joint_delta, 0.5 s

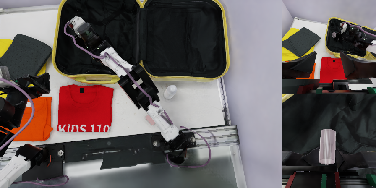R joints 34 143 112 -5 -3 -3, 531 70 37, 65 50 -57, 62 -78 1, 49. L joints -29 48 44 -14 -23 -21, 294 207 254, 96 -7 -28, -1 -97 23, 91. Camera 66 -159 885, 20 -2 -98, -10 -100 0

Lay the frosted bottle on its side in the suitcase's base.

R493512494555486501519
